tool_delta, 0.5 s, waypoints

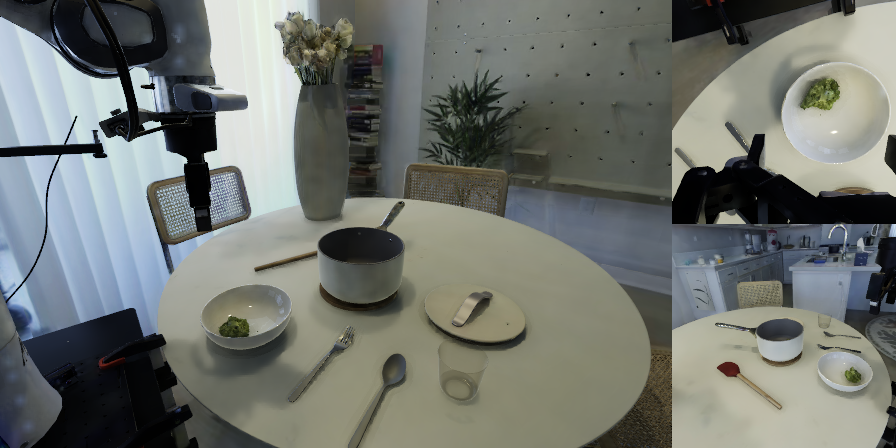R -215 220 541, 0 100 -6, -33 5 94, 83. Camera 487, -1 39 92, 100 1 0

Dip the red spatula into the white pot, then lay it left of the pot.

R401690556496489494500
